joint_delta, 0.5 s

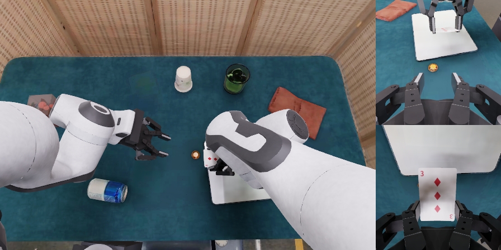R joints 39 -4 -20 -157 55 148 6, 360 -67 116, -4 47 -88, -99 -15 -4, 53. L joints 14 1 -17 -153 -71 128 101, 380 89 127, 0 -75 -66, -100 0 0, 44. Camera 147 -22 891, 38 5 -92, 12 -99 -1

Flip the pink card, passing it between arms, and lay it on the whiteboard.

R483538553471120617841460 L454476452488577642365499
